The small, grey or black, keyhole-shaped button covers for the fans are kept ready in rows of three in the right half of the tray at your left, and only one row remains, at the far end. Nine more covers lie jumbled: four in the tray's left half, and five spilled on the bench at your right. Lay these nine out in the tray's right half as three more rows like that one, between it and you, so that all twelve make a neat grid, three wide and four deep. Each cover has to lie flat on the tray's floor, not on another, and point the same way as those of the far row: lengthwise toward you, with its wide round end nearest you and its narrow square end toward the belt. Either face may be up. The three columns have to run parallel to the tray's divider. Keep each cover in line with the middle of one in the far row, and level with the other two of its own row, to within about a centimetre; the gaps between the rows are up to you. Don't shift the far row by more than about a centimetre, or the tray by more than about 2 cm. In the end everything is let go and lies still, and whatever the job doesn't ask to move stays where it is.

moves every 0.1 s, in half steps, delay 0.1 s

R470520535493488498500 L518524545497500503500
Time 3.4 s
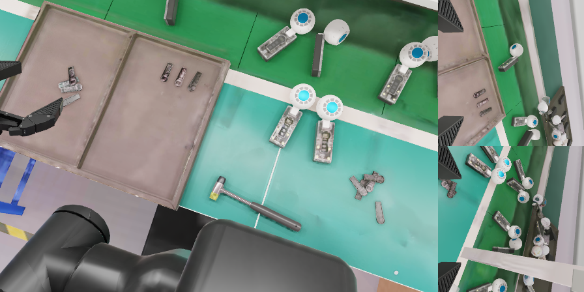C580 R624655244488558580599503513108e583666155 L415658311551558563577501437108e394661204

R440538570489476497500 L535548592493500506500
R413552592484464494500 L554562616489504507500
R404558596479460491500e582464519 L555566622486506508500
R395562596474454486500e610448541 L555566622480508511500
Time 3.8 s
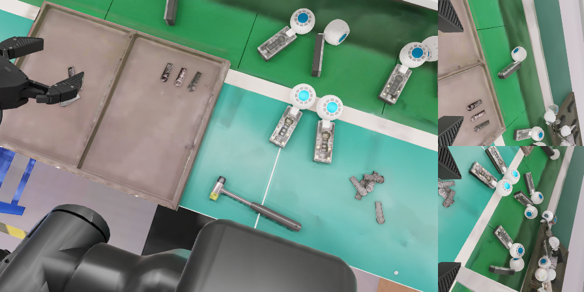C580 R613663258477566572596501530108e591664159 L421668330547564560578502437108e388660220

R396566592471450483500 L551564619479506516500
R402564582469446477500 L544556604476508519500
R408562572467446471500 L536548590473510522500
R421556554470446465500 L521534569471510524500
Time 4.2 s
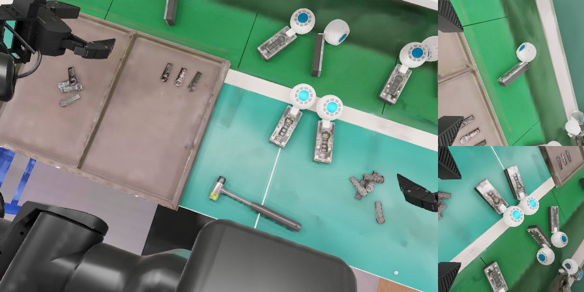C580 R592676276466582546579499561108e613651174 L431681352541578546574500433108e384650249

R434550540471444460500 L509526549470512527500
R450544522474444455500e543400644 L494514524468514529500e520400598
R459544511473440447500e523408647 L483506505468516534500e532416587
R473542491476436442500e510412632 L462496483467518538500e528426567
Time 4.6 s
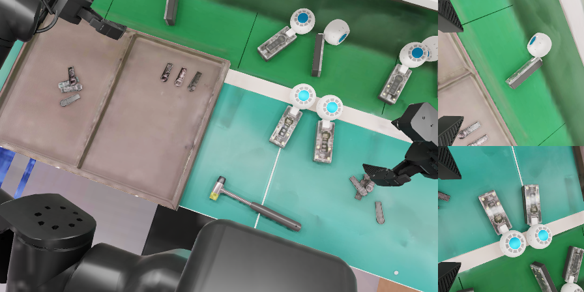C580 R579685283474594521555497583108e625636198 L434686360530592525567498426108e386633271

R485540475477432436500e503412619 L453490465467520540500e524434550
R503536458481430437500e502416586 L442486445471520537500e503442520
R516530444486432440500e505422557 L439486434476520533500
R529522432491440453500e512434507 L438492430484522527500
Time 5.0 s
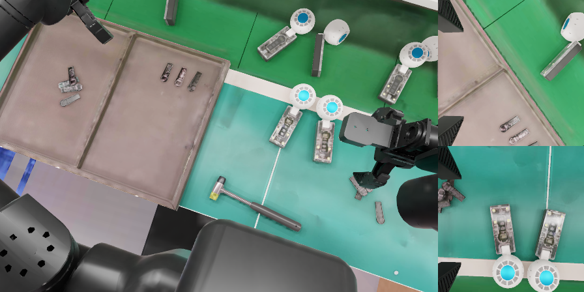C580 R576691279499600506522494597108e626625212 L425684351509600502557497418108e388621278

R533514429494450469500e519452464 L443496426489524520500
R538508434496464485500 L439502427493522514500
R538506440497468495500 L442508431496522509500
R540504448497474503500 L444518436499522504500
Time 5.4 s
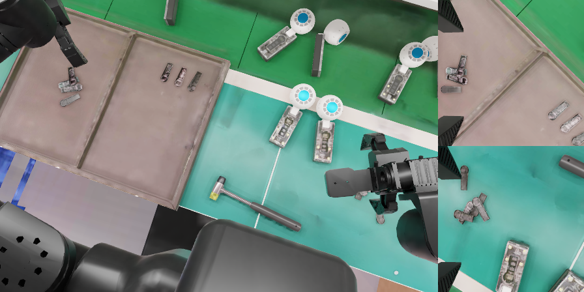C580 R582694266516599506485497599108e630616205 L412683337495600495543498410108e381616269

R541502452496478507500 L445524442501522502500
R543498461495482512500 L448528452503520497500
R544500470493484514500 L454532461504518493500
R542498480493488514500 L459532470502514491500
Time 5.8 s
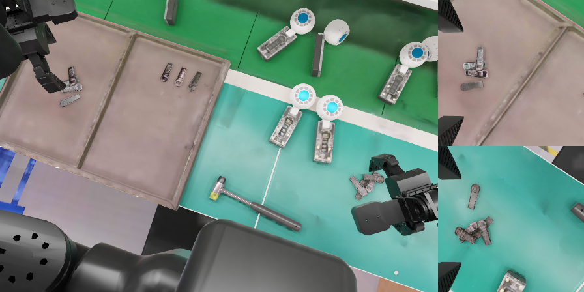C580 R588695256508600503467499594108e630611183 L402688327495600498528500404108e373611255

R537498484493490514500 L467532476502512491500
R524498496498496507500 L480518487503506495500
R513498503 L490506494
hold
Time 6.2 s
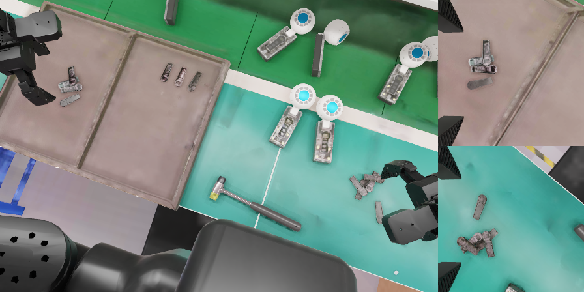C580 R594695253500600500462500592108e629609174 L396693323500600500521500402108e371608247

hold
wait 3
R501500496500490500500
R502500491500480500500
R507500488500458500471
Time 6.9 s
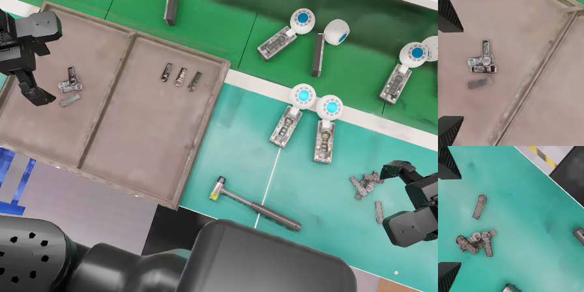C580 R593695253500600500457500590108e629609174 L396693323500600500521500402108e371608246

R507500486500440500471
R511500487500424500460
R509500487500412500460
R511516487499408498467
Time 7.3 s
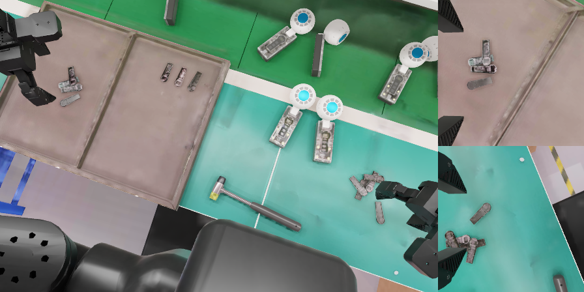C580 R594695249499600500419500558071e629609177 L396693323500600500521500402108e371608246

R509530487499406498480
R505552486500424500491
R505568488500442500500
R502560485498470501500
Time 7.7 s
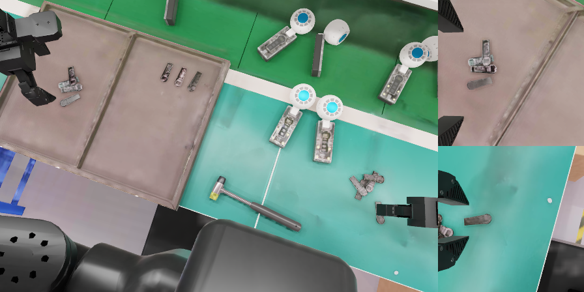C580 R596703247500600501400500501046e631611187 L396693323500600500521500402108e371608246

R497546488498490501500
R498526492
R497510495
hold
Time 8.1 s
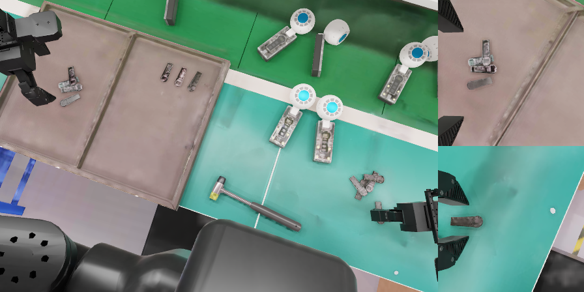C580 R596710246500600501400500492045e631612190 L396693323500600500521500402108e371608246

hold
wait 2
R499516496498502501486
R499528496498504501486
R498530494498504501489
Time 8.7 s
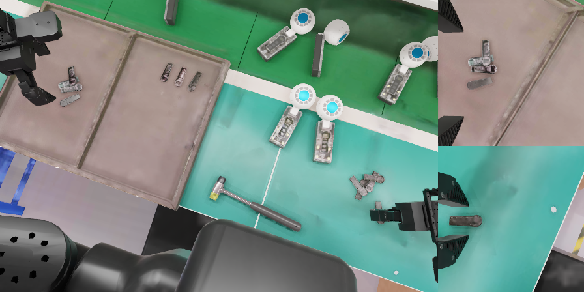C580 R596712246500600500400500493039e631612191 L396693323500600500521500402108e371608246

R498526494
R499518496
R499512498
R500506500
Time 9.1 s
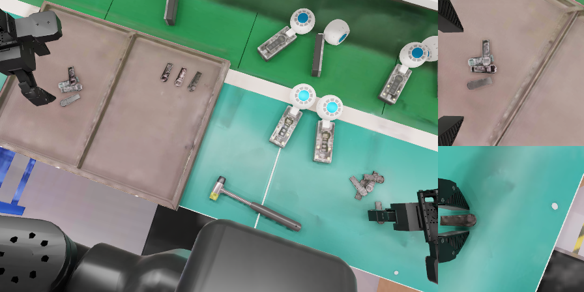C580 R596717245500600500400500494031e631613191 L396693323500600500521500402108e371608246

R499504498
R499504498
R500504500
R500504500
R499504498
R499504498
R500504500
R500504500
R499504498
R499504498
R500504500
R500504500
R499502498
hold
R500502500499500498478
R500502500499500498478
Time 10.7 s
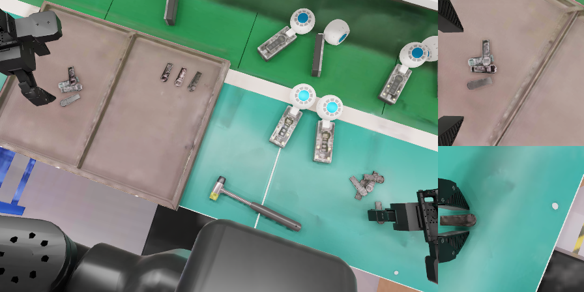C580 R596717245500600500400500494029e631613191 L396693323500600500521500402108e371608246

R499502498500500500484
R501502496500500500493
R501502496500500500493
R501502496500500500493
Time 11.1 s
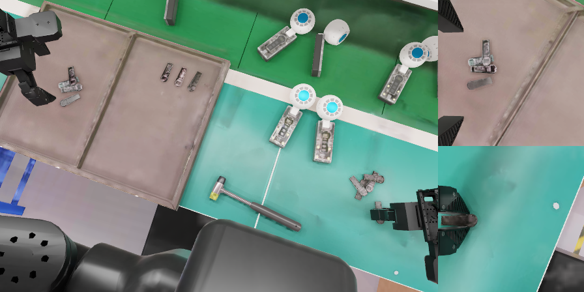C580 R596717245500600500400500494018e631613191 L396693323500600500521500402108e371608246

R498478499 L497500488500484500460
R496456499 L496500476500470500460
R469426523502502499490 L496540470498468501460
R442408538502504499490 L497580472498468501460
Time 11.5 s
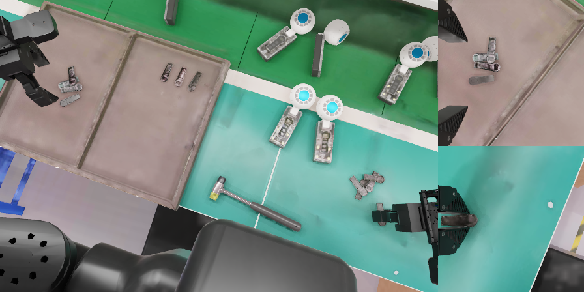C580 R594711245500600499400500495018e631613192 L395695320500600501536501407080e371608245

R403424561502506501490 L500580477498480501472
R379446574502510499490 L501560487498494501483
R363472576502510499490 L501530496498500501493
R359490575502510499490e465544625 L501510498
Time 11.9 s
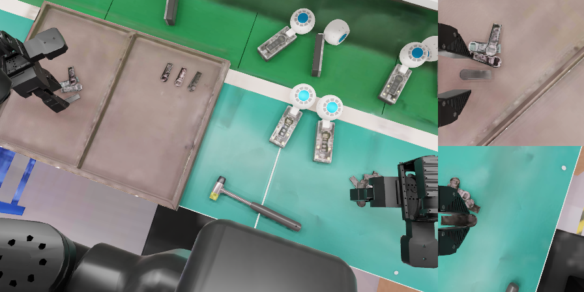C580 R574697258500600500400500503018e629614206 L395708317500600500547500412046e371610246

R358498571501512504490e452552623
R351500571501514510490
R358498573502514514490
R356498574505514517490
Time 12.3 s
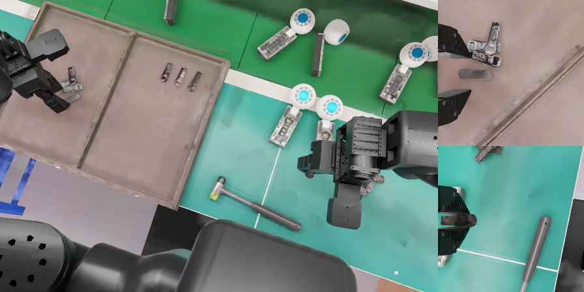C580 R545696274497600501401497514018e620621230 L395709317500600500546500411045e371610247

R359498575505516519490
R359498575506514521490
R361500575504514522490e415550560
R361500575504514522490e407554554
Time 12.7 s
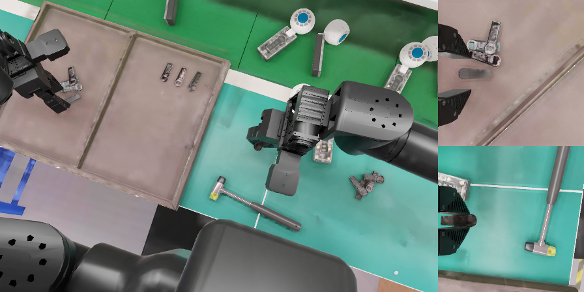C580 R516696290483598506405482525018e605628247 L395709317500600500546500411045e371610247

R356508574504510522490
R358514573503506518490
R376528564501504512490
R395540555502502508490e396524530
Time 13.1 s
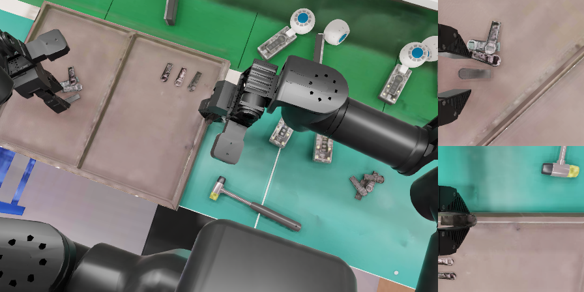C580 R487698305470595511410468530018e585635257 L395709317500600500546500411045e371610247

R431542537e422520517
R456534520
R484518510
R496506501
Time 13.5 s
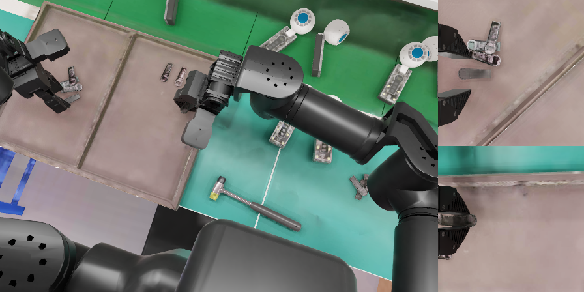C580 R474705313468594511411466531018e571638261 L395709317500600500546500411045e371610247

hold
hold
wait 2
R499514498 L500514500500500500486
R499530498 L500528500500500500486
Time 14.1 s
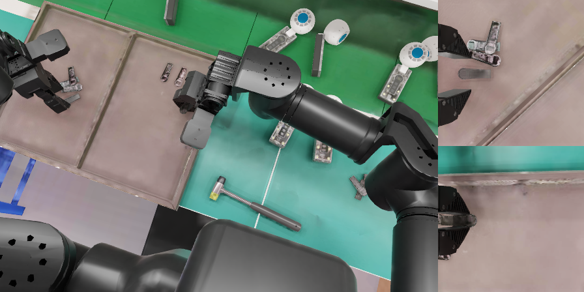C580 R474706313468594511411466531018e570639261 L395709317500600500546500411043e371610247

R499534498 L499532496500500500489
R499528498 L499526496
R499518498 L499518498
R501512498 L501514498
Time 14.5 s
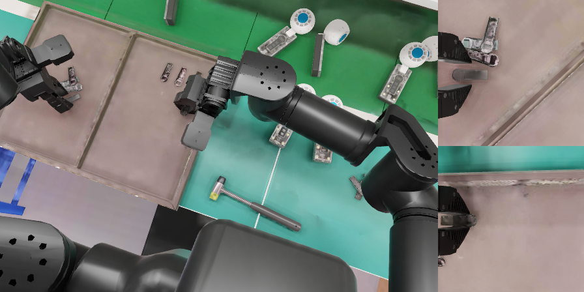C580 R474711313468594511411466531018e569640260 L395714317499600500546501411031e371611248

R500506500 L499508498
L499506498
L499506498
L499506498
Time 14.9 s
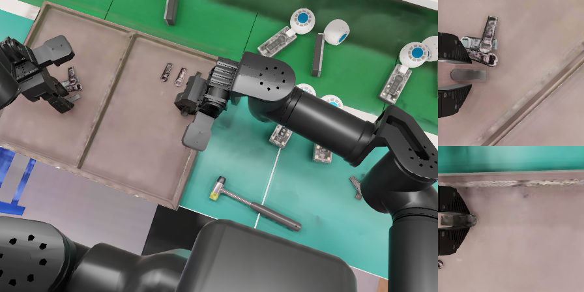C580 R474712313468594511411466531018e569641260 L395715317500600500546500411030e371611249

L499504498
L499504498
L499506498
L499506498
L499504498
L499504498
L499506498
L499506498
L499504498
hold
L499502498
R500500500500500500514 L499502498500500500479
R500500500500500500508 L499502498500500500479
R500500500500500500505 L499500498500500500484
L499502496498500501492
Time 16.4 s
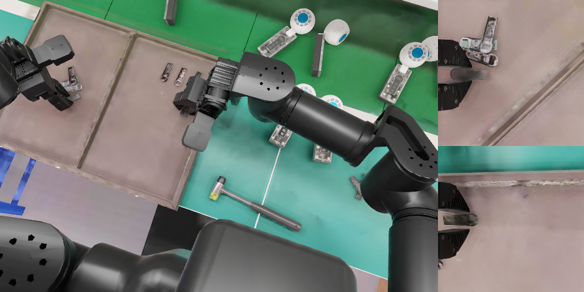C580 R474713313468594511411466531025e569641260 L395715317500600501546501411018e371611249

L499502496498500501492
L501502498500500500492
R504478499 L505480497
R510456497 L510460497499500496490
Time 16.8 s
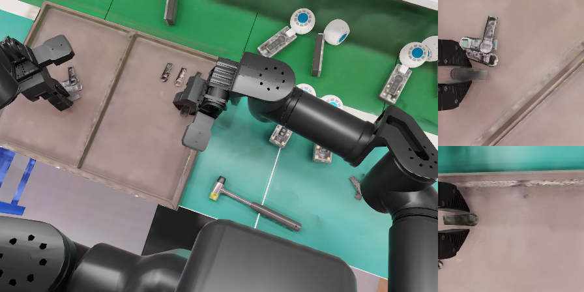C580 R474712312468594511411466531025e570640260 L395714317500600500546500411018e371611248

R547432489501500502500 L546440502501480479490
R584422482503500503500 L578432504501460465490
R625440473505502505500 L591446509496446462490
R582470482 L560470509495458474490
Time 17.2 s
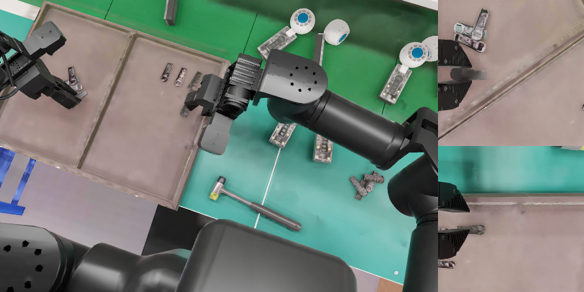C580 R485700308466593512411465529025e582638257 L407704315518598499562488423018e371611246

R595482475503502503500 L570478506490450470490
R622484455503500505511 L612484499482432470490
R664494456503504503511e622500391 L637488501475426478490
R658498449499508504516e605500381 L647496500481448499490e519500561
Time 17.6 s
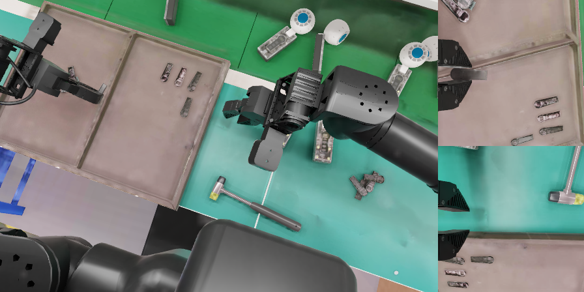C580 R508696301464592514412461529030e603636244 L423701316536593502581470449018e371613248

R592500471499508502511 L621498496485466512490e521500563
R592500471499510502506 L630506490488482526490e533510586
R558496476 L598508488493494527490e532512572
R597502474486532504500 L601518483493500537490e548524593
